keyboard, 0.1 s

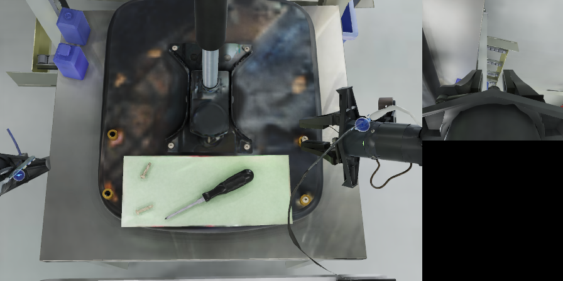R 165 781 258, -72 63 29, -12 -53 84, 23. L -338 789 211, -10 87 48, -98 0 -19, 24. Camera 919, 0 95 30, 100 0 0

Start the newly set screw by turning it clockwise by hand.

R> a1 f1 i2 q3 l2
